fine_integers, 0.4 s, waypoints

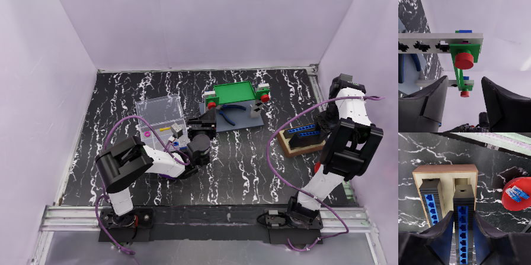R 306 -442 110, 0 -28 -96, -97 -25 7, 27. L 335 -11 195, 100 0 -2, 2 0 100, 50. Camera -186 13 939, 51 2 -86, 1 -100 -2
30554,-44199,10984,23102,-17665,2541,2715,33503,-1079,19473,12189,12219,12019,5002

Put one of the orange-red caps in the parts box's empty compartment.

30904,-44382,10885,22947,-17562,2805,1428,36096,-1333,19308,12152,12250,12054,4962
